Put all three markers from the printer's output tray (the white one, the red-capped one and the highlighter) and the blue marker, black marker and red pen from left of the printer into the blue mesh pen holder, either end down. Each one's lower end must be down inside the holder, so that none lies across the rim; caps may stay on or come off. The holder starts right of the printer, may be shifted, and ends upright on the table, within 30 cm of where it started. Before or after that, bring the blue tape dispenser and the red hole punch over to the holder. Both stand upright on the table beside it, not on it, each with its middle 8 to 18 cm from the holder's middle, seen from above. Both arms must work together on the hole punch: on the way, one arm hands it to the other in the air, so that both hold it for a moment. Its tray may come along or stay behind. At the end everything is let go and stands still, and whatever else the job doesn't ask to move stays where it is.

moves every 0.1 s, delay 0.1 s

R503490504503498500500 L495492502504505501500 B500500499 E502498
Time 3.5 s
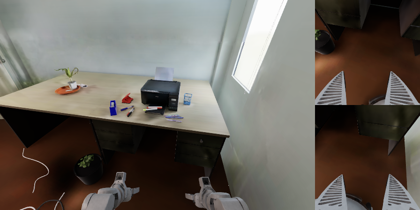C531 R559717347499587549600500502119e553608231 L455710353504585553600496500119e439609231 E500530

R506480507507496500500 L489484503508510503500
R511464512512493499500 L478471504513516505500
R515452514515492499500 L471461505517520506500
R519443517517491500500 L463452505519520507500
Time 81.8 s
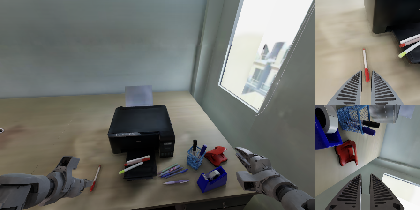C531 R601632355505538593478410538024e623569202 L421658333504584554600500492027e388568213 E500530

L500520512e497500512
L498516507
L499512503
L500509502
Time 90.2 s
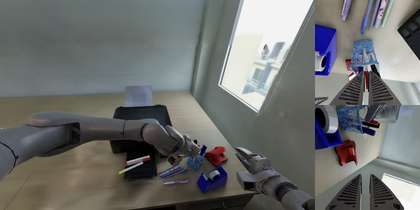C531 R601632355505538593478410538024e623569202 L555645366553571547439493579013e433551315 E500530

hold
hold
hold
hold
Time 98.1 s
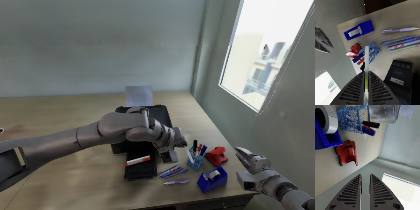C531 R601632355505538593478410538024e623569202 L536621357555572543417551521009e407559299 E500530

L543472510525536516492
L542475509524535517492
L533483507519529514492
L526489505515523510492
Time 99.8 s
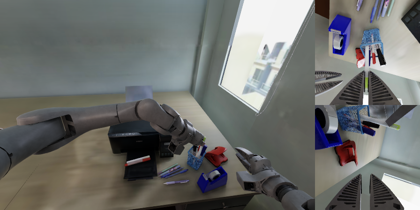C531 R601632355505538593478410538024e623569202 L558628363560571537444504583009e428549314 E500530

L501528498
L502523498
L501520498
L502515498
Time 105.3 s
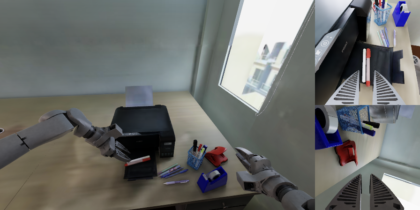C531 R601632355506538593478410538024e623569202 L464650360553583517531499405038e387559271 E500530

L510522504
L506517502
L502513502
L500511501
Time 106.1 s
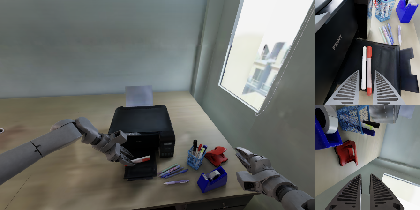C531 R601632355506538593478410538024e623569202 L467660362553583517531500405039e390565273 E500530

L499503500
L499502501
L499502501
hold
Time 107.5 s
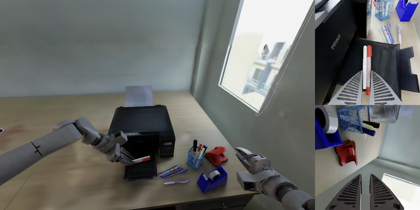C531 R601632355506538593478410538024e623569202 L468659362553583517530500405020e390564273 E500530

L517450494509512504490
L533455491518523507490
L545466486523531509490
L557473482525535509490
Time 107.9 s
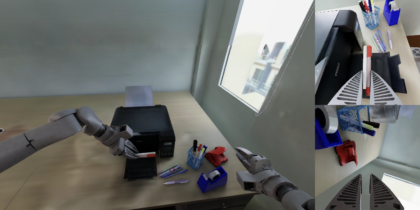C531 R601632355506538593478410538024e623569202 L478644358550584520507519402020e388559273 E500530

L557474486527535509490
L561473491528534508490
L564471495529533508490
L564469501530532508490
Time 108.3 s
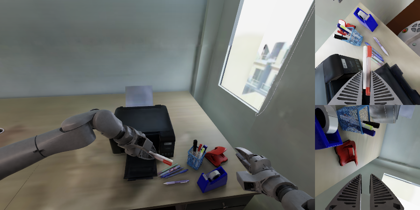C531 R601632355506538593478410538024e623569202 L500636353550582528458551425020e391560278 E500530

L563466506532531509490
L558467510531531510490
L554467512530532511490e525490536
L545469516529532514490e525480536
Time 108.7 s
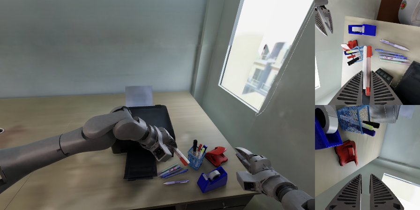C531 R601632355505538593478410538024e623569202 L524626355553575539426564478020e399561290 E500530

L541467518529532515490
L539469517528533515490
L536472515526533516490
L531476515525532516490
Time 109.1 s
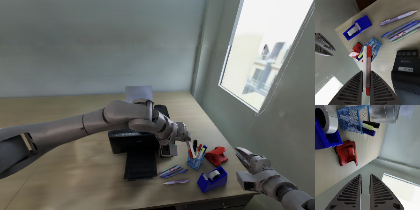C531 R601632355505538593478410538024e623569202 L539617361556571542418543538020e410553303 E500530

L530478515524532515490
L523486511519525512490
L517491508514519509490
L511499504508512505490
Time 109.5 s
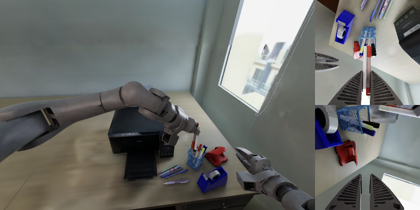C531 R601632355506538593478410538024e623569202 L549612366559570540436511576020e419543312 E500530

L505502503505506503490
L502502501502503501490
hold
L500498502
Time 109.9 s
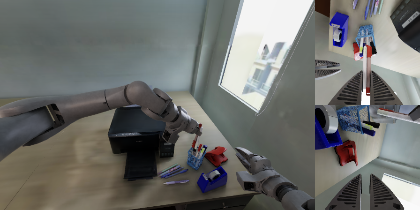C531 R601632355506538593478410538024e623569202 L552613367560570538443504582020e422541313 E500530

L500498502
L500498502
L500498501
hold
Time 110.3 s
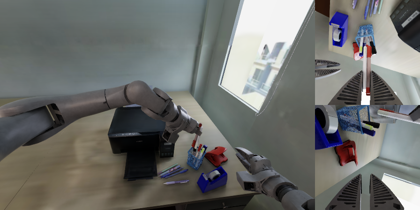C531 R601632355506538593478410538024e623569202 L552612367560570539443504582020e422541313 E500530

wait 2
L500509500499498499507
L500517501498496498500
L500529500498497498500
L499536500
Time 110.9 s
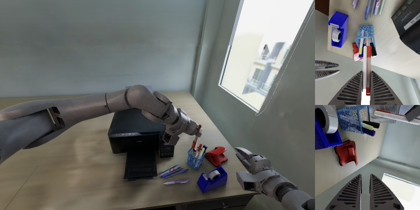C531 R601632355506538593478410538024e623569202 L552616367560569540441505580020e422544313 E500530

L499539499
L500538499
L501533499
L502528498
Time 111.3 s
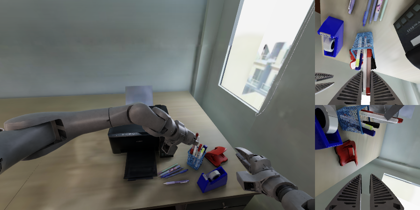C531 R601632355506538593478410538024e623569202 L551631368560570540440505580020e422551312 E500530

L502523498
L501520498
L501515498
L502512498
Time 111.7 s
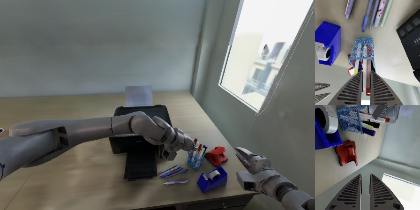C531 R601632355506538593478410538024e623569202 L551640368560570540440506580020e423555311 E500530

L502507499
L502503499
hold
hold
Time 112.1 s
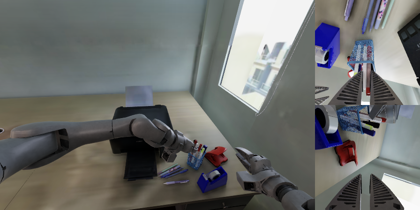C531 R601632355506538593478410538024e623569202 L551642367560570540440506580020e424556311 E500530

hold
L501500499499500500514
L500500500500500500509
hold
hold
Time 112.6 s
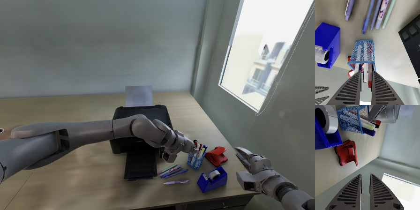C531 R601632355506538593478410538024e623569202 L551642367560570540440506580029e424556311 E500530

hold
hold
L495492497
L491485494
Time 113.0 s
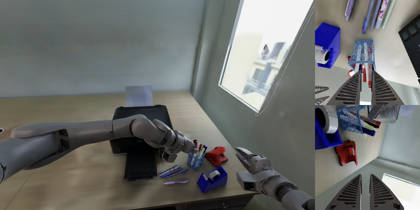C531 R601632355506538593478410538024e623569202 L551642367560569539440506580029e423556311 E500530

L485470492
L480460490
L478453491
L477451491
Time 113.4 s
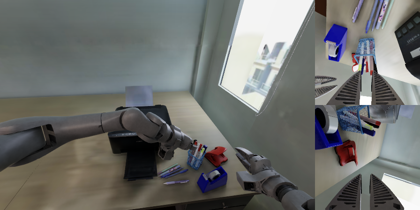C531 R601632355506538593478410538024e623569202 L546630362561569539440507580029e416550309 E500530

L481459493
L485469496
L490480498
L493486499
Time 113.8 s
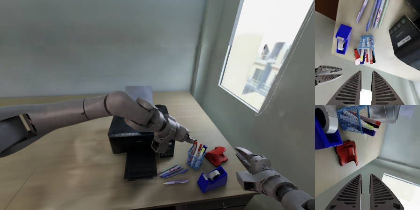C531 R601632355506538593478410538024e623569202 L540615359560569539440507580029e410543306 E500530

L496493499
L498497501
L499499501
hold
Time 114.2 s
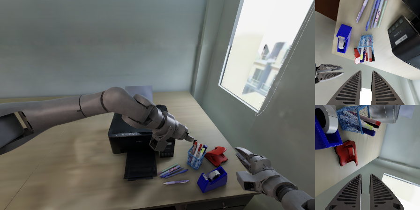C531 R601632355506538593478410538024e623569202 L539613359560569539440506580029e408541305 E500530

hold
hold
hold
hold
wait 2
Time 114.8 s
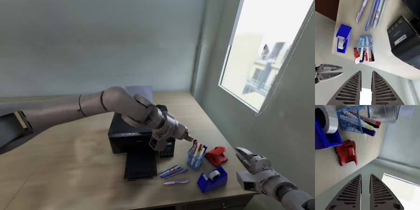C531 R601632355506538593478410538024e623569202 L539613359560569540440506580029e408541305 E500530

hold
hold
hold
hold
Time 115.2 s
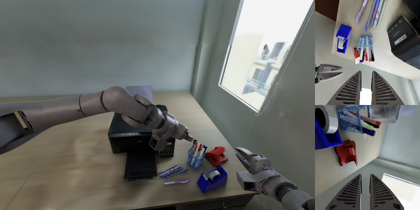C531 R601632355506538593478410538024e623569202 L539613359560569540440506580029e408541305 E500530

hold
hold
hold
hold
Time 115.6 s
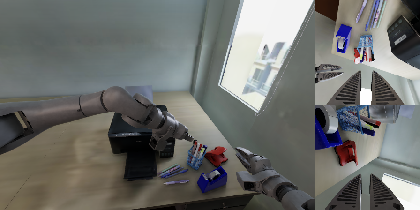C531 R601632355506538593478410538024e623569202 L539613359560569540440506580029e408541305 E500530

done
